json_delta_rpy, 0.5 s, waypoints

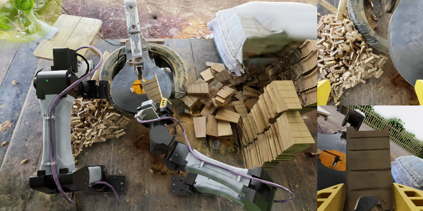R 251 -27 302, 100 7 0, 7 -87 50, 50. L 278 211 329, 50 -7 -87, 1 -100 9, 93. Camera -121 -29 928, 50 -1 -87, 2 -100 2

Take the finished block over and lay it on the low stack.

{"right": {"position": {"x": -22.6, "y": 62.2, "z": 19.4}, "rotation": {"roll": -6.8, "pitch": -11.5, "yaw": 12.3}, "grip": 0.10}, "left": {"position": {"x": -18.1, "y": -57.2, "z": 48.7}, "rotation": {"roll": -16.2, "pitch": -5.2, "yaw": 6.4}}}
